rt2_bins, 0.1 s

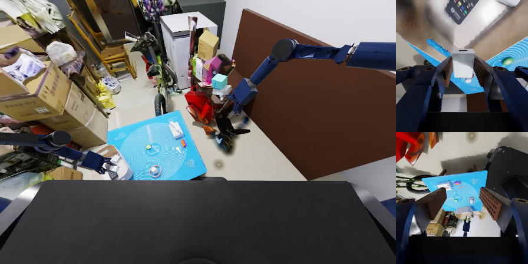R 480 -155 441, -1 39 -92, -96 -25 -9, 58. L 257 527 159, -2 -34 -94, 100 -4 0, 34. Base. Camera 22 1 947, 54 0 -84, 0 -100 1

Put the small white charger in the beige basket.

0 128 128 128 128 128 128 56 129 130 117 128 128 128 255 128 128 128
